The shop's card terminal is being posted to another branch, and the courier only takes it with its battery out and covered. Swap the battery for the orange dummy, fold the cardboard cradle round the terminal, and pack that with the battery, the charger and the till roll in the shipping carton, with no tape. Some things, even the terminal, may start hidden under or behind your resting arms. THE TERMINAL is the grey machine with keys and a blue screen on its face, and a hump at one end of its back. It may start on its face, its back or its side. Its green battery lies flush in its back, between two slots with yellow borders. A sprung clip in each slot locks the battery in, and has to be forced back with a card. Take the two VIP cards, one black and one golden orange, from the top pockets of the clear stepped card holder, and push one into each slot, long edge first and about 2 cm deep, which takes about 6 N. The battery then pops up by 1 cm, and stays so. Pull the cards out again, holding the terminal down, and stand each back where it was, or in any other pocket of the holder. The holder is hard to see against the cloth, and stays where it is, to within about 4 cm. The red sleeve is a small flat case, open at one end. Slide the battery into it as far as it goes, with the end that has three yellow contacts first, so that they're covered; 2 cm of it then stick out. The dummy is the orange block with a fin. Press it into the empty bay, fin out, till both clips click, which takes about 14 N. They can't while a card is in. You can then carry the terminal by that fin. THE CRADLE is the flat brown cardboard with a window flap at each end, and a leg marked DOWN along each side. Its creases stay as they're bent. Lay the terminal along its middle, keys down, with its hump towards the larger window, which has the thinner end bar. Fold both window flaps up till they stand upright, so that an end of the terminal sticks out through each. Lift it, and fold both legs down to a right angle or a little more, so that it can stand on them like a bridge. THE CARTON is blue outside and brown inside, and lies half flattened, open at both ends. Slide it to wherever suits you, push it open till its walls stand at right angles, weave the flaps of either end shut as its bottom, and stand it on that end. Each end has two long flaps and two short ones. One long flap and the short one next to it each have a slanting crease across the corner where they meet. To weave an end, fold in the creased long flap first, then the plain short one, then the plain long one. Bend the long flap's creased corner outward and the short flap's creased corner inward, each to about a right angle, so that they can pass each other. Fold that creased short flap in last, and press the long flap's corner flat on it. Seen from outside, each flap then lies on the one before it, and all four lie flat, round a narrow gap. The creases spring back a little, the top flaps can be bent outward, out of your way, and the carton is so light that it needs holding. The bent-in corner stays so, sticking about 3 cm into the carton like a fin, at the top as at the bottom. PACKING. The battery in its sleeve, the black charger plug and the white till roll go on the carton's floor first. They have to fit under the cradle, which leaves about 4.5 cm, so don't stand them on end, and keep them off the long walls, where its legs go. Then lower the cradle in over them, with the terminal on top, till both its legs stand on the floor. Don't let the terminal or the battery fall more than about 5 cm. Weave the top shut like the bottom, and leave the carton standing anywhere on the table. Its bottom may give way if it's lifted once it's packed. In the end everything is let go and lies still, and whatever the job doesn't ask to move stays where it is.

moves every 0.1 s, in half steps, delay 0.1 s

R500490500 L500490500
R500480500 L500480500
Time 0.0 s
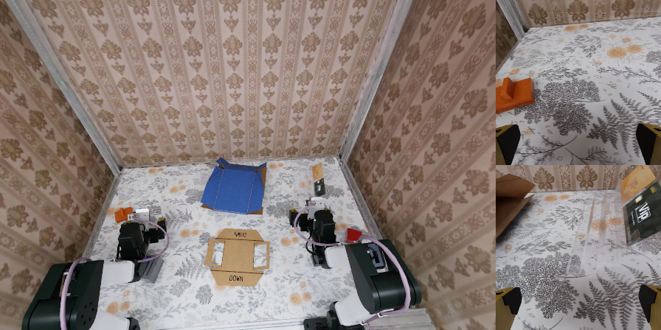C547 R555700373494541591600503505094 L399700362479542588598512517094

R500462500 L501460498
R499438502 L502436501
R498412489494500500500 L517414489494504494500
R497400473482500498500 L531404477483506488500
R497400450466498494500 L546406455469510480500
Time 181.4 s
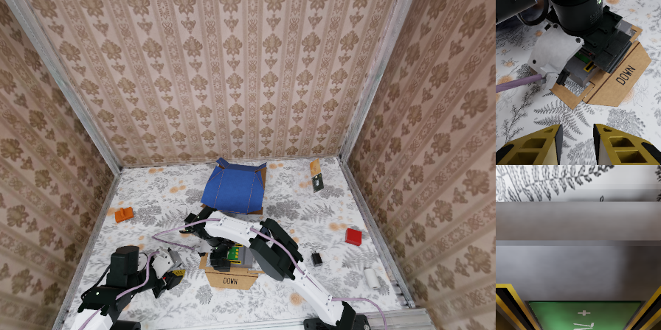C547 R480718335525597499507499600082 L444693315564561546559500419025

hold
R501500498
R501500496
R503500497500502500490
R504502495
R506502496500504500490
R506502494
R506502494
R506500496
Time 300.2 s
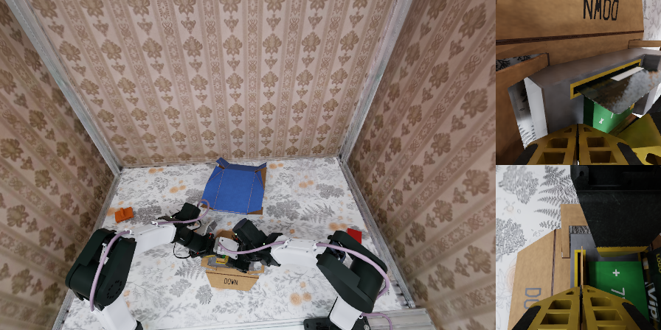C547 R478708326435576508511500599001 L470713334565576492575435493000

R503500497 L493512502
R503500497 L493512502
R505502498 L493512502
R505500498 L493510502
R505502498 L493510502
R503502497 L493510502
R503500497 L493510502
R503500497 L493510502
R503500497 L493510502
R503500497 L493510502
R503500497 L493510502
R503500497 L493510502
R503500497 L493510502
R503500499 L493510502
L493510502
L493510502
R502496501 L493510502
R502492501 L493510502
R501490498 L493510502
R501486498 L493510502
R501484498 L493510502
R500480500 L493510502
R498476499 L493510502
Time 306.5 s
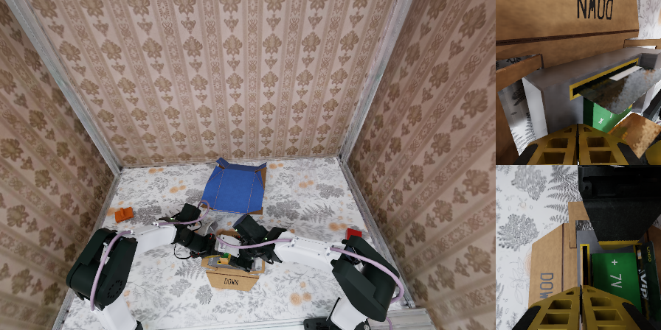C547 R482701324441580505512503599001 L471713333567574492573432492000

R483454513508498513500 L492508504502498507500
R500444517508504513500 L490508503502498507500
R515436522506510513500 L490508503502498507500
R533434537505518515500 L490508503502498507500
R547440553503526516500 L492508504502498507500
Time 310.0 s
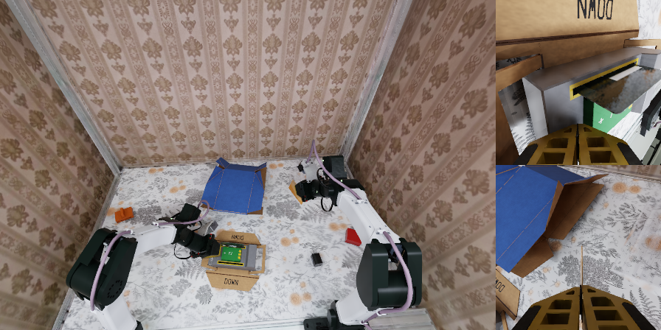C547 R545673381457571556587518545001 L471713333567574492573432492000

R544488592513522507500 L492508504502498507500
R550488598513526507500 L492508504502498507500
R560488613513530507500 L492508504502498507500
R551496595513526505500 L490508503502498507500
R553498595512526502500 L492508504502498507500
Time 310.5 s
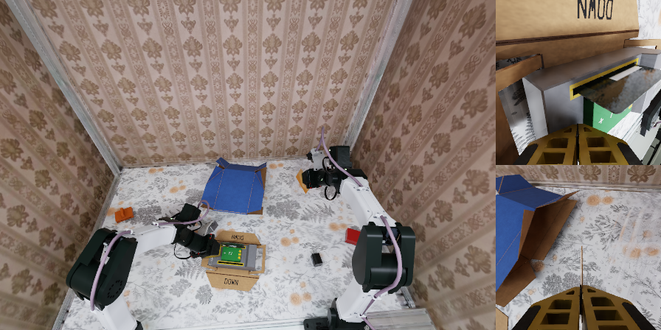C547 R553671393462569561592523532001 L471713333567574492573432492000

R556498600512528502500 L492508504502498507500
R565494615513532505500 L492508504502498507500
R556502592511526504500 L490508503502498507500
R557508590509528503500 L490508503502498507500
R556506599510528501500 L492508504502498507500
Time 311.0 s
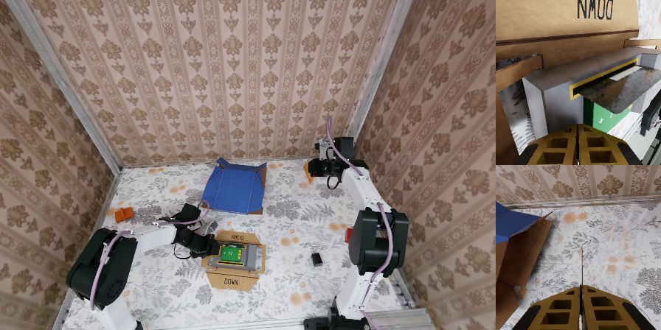C547 R561671404469568566595525519001 L471713333567574492573432492000

R563506614512532502500 L492508504502498507500
R555514590508526503500 L492508504502498507500
R555528585506526502500 L490508503502498507500
R551532584504526501500 L492506504502498507500
R547532589504524501500 L492508504502498507500
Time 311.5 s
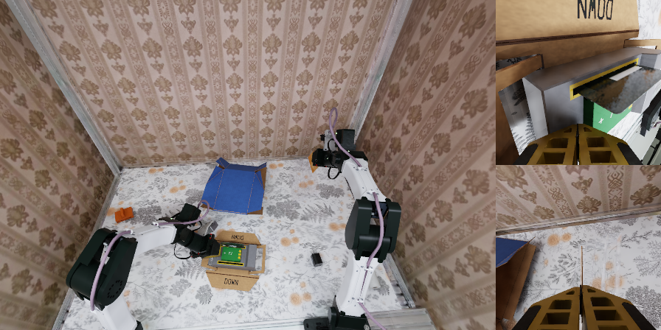C547 R567671418475567570596528507001 L471713333567574492573432492000

R546538580503524503500 L492508504502498507500
R541536559502520501500 L492508504502498507500
R533538544502514501500 L492508504502498507500
R526540535501510498500 L492506504502498507500
R524542534503508499500 L492506504502498507500
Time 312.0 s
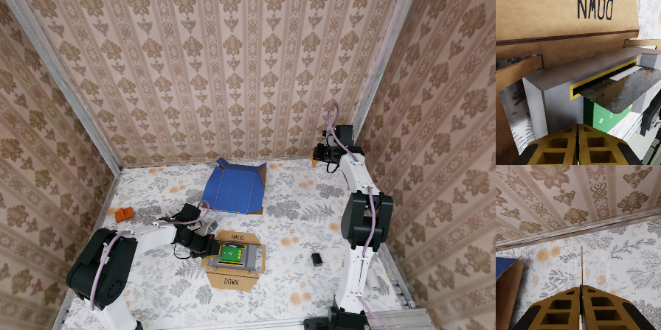C547 R571673425480567571596529499001 L471713333567574492573432492000

R522546533501508498500 L490508503502498507500
R522546533501508498500 L492508504502498507500
R522542533503508499500 L492508504502498507500
R522540533503506499500 L492508504502498507500
R522540533503506497500 L492508504502498507500
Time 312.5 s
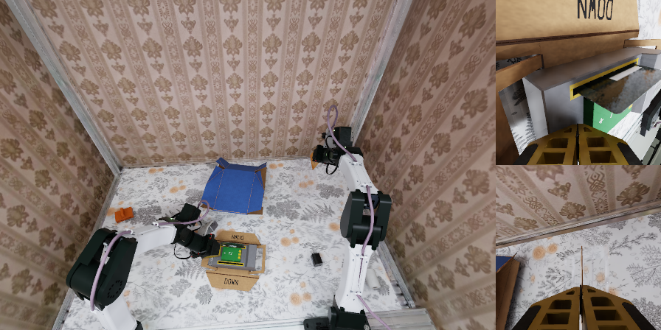C547 R571677426480569569595530498001 L471713333567574492573432492000

R522542533503506497500 L492508504502498507500
R521538531503506497500 L492506504502498507500
R521532531505506498500 L492508504502498507500
R521528531505506498500 L492508504502498507500
R521528531505506498500 L492508504502498507500
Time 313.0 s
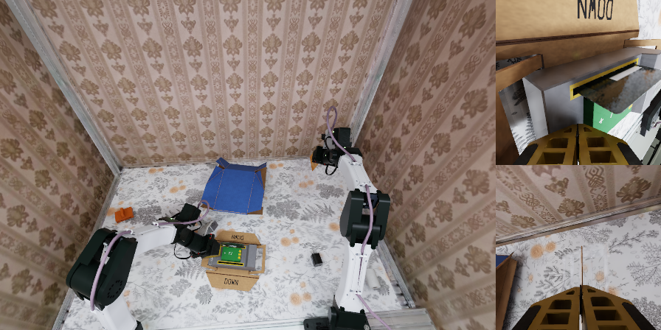C547 R571679426480570568595530497001 L471713333567574492573432492000

R521528531505506498500 L492508504502498507500
R521528531505506498500 L492508504502498507500
R521528531505506498500 L492508504502498507500
R520524528505506498500 L492508504502498507500
R515508524510504497500 L492508504502498507500
R507486522511502498500 L492508504502498507500
R503476520514502496500 L492508504502498507500
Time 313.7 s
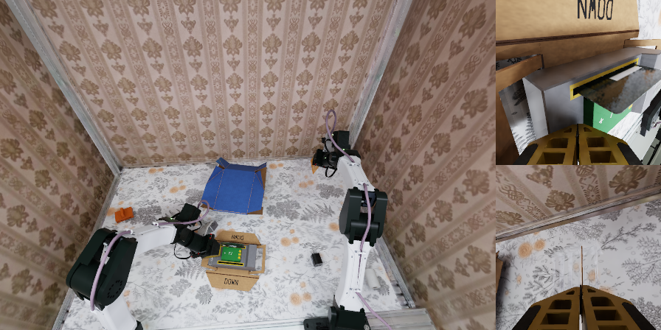C547 R573686427482573566595530494001 L471713333567574492573432492000

R502478518511500498500 L490508503502498507500
R501480515511500498500 L492508504502498507500
R501480515511500498500 L492508504502498507500
R501480515511500498500 L492508504502498507500
R501480515511500498500 L490508503502498507500
R501482515511500500500 L492508504502498507500
R500482513511500500500 L492508504502498507500
R500484511509500499500 L492508504502498507500
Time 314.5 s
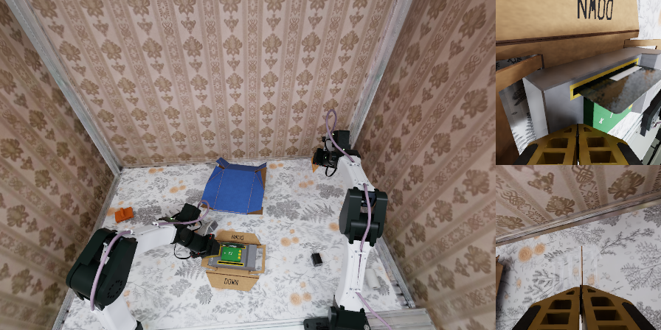C547 R574685429482571568595529494001 L471713334567574492573432492000

R499486508507500498500 L492508504502498507500
R500488506506500500500 L492508504502498507500
R500488506506500500500 L492508504502498507500
R500488506506500500500 L492508504502498507500
R500488506 L492508504502498507500
R498488506 L492508504502498507500
R498490506 L492508504502498507500
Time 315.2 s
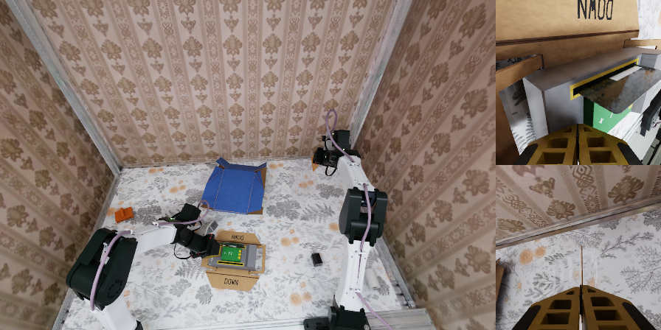C547 R574684429483570569595529494001 L471713334567574492573432492000

R499492504 L492508504502498507500
R499492504 L492508504502498507500
R499492504 L492508504502498507500
R499492504 L492508504502498507500
R499492504 L492508504502498507500
R499492504 L492508504502498507500
R499492504 L492508504502498507500
R499492504 L492508504502498507500
R497494501 L492508504502498507500
R497494501 L491508501502498507500
R498496499 L493508502502498507500
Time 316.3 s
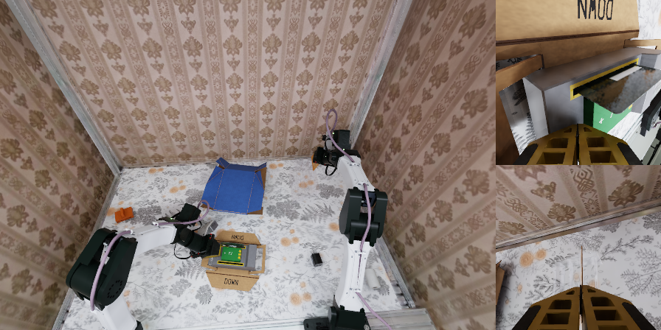C547 R574683430483569570595529495001 L471713334567574492573432492000

L493508502502498507500
L491508501502498507500
L490508503502498507500
L491508501500498506500
L491508501500498506500
L491508501502498507500
L492508504502498507500
L492508504502498507500
L493508502502498507500
R498494499 L493508502502498507500
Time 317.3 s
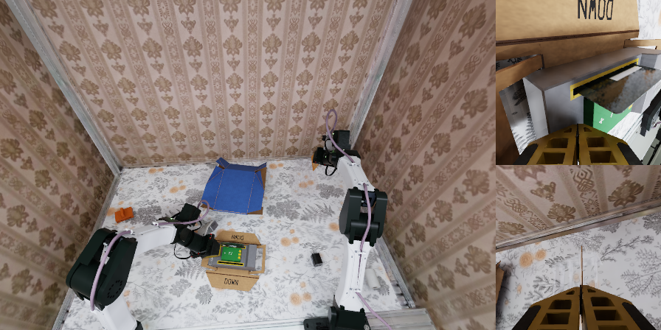C547 R574684430483569570595529495001 L471713334567574492573432492000

R498494499 L493508502502498507500
R500492500 L490508503502498507500
R498494499 L491508501502498507500
R500492500 L491508501500498506500
R500492500 L491508501500498506500
R500494500 L491508501502498507500
R498494499 L492508504502498507500
R500492500 L492508504502498507500
R500492500 L493508502502498507500
R500492500 L492508504502498507500
R500494500 L493508502502498507500
R500494500 L491508501502498507500
R498494499 L491508501502498507500
R498494499 L491508501500498506500
R500492500 L491508501500498506500
R500494500 L491508501502498507500
R498494499 L493508502502498507500
R500492500 L493508502502498507500
R500494500 L491508501502498507500
R500494500 L491508501502498507500
R500494500 L491508501502498507500
R500494500 L491508501500498506500
R500492500 L491508501500498506500
R500494500 L491508501502498507500
R500494500 L493508502502498507500
R500494500 L493508502502498507500
R500494500 L493508502502498507500
R500494500 L491508501502498507500
R500494500 L491508501502498507500
R500494500 L491508501500498506500
R500494500 L491508501500498506500
R500494500 L491508501502498507500
R500494500 L493508502502498507500
R500494500 L493508502502498507500
R500494500 L493508502502498507500
R500494500 L491508501502498507500
R500494500 L491508501500498506500
R500494500 L491508501500498506500
R500494500 L491508501502498507500
R500496500 L493508502502498507500
R500496500 L493508502502498507500
R500494500 L493508502502498507500
R500496500 L491508501502498507500
R500494500 L491508501500498506500
R500496500 L491508501500498506500
R500496500 L493508502500498506500
R499496502 L493508502502498507500
R499496502 L493508502502498507500
R500494500 L493508502502498507500
R500494500 L493508502502498507500
R500494500 L491508501502498507500
R500496500 L491508501502498507500
R500496500 L491508501500498506500
R500496500 L491508501500498506500
R500496500 L491508501500498506500
R500496500 L493506502502498507500
R500496500 L493508502502498507500
L493508502502498507500
L492508504502498507500
L493508502502498507500
L491508501502498507500
R499506502 L493508502502498507500
R499512502498500499500 L491508501502498507500
R499518502496500499500 L491508501500498506500
R499524502 L491508501500498506500
R499530502494500500500 L493508502500498506500
R499536502493500502500 L493508502502498507500
R499542502491500501500 L493508502502498507500
R499548502491500501500 L493508502502498507500
R499548502491500501500 L493508502502498507500
R499554502489500500500 L491508501502498507500
R499560502487500502500 L491508501502498507500
R499560502489500502500 L491508501500498506500
R499566502487500502500 L491508501500498506500
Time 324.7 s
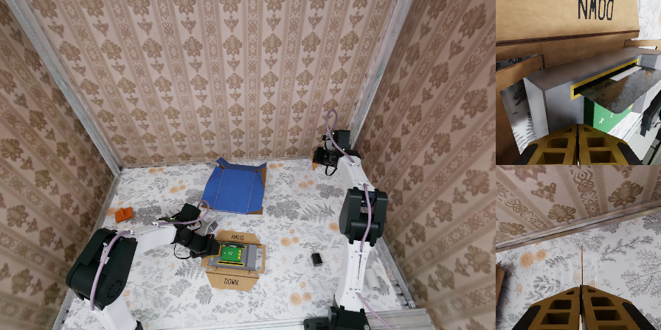C547 R574683430483569571595529495001 L471713334567574492573433492000

R497574501485500501500 L491508501500498506500
R497574501485500501500 L493508502502498507500
R497574501485500501500 L493508502502498507500
R500574500485500501500 L493508502502498507500
R500574500485500501500 L493508502502498507500
R500568500487500502500 L493508502502498507500
R498556499489500502500 L491508501502498507500
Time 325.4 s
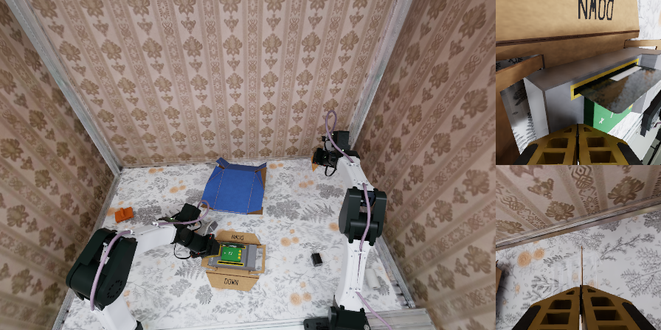C547 R574685430483570570595529494001 L471713334567574492573433492000

R498550499489500500500 L491508501500498506500
R498552499489500500500 L491508501500498506500
R498552499489500500500 L491508501500498506500
R501552498489500500500 L493508502502498507500
R499552497489500500500 L493508502502498507500
R498552499489500500500 L493508502502498507500
R498552499489500500500 L493508502502498507500
R499550497489500500500 L491508501502498507500
R501550498489500500500 L491508501502498507500
R501552498489500500500 L491508501500498506500
R498552499489500500500 L491508501500498506500
R498552499489500500500 L493508502500498506500
R498550499489500500500 L493508502502498507500
R500500500500500500500 L493508502502498507500
L493508502502498507500
L493508502502498507500
L491508501502498507500
L491508501502498507500
R500500500 L491508501500498506500
L493508502500498506500
L493508502500498506500
L493508502502498507500
L493508502502498507500
L493508502502498507500
L493508502502498507500
L491508501502498507500
L491508501502498507500
L491508501500498506500
L491508501500498506500
L493508502500498506500
L493508502502498507500
L493508502502498507500
L493508502502498507500
L493508502502498507500
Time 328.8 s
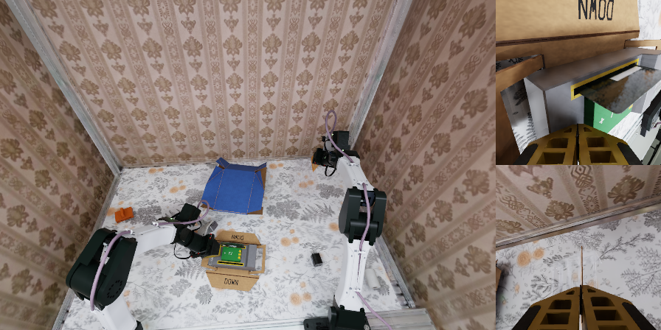C547 R574685430483570569595529494001 L471713334567574492573433492000

R500498500 L491508501502498507500
R500494500 L491508501502498507500
R500490500503500499500 L491508501500498506500
R501490498 L491508501500498506500
R499490497 L493508502500498506500
R499486497 L493508502502498507500
R499482497504500499500 L493508502502498507500
R499478497 L493508502502498507500
R499474496 L493508502502498507500
R499470496507500498500 L493508502500498506500
R498472495507500498500 L491508501500498506500
R498472495507500498500 L493508502502498507500
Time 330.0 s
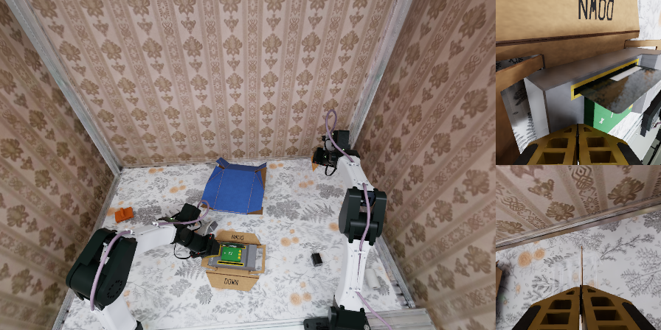C547 R574685430483570570595529494001 L471713334567574492573433492000

R499474496 L493508502502498505500
R499478496 L493508502502498507500
R499482496 L491508501500498506500
R499482496 L492508499500498506500
R499482496 L492508499500498506500
R499482496 L493508502500498506500
R499482496 L493508502502498507500
R499482496 L493508502502498507500
